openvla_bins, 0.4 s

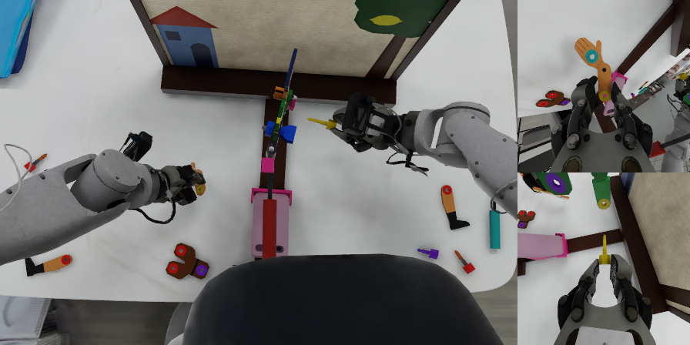R 156 -95 957, -80 -12 59, 27 -95 17, 19. L -130 22 976, 48 1 88, 69 -63 -37, 22. Camera 1072, 0 -17 -99

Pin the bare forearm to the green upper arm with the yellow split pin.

104 120 120 131 122 120 0 153 101 124 114 151 114 0
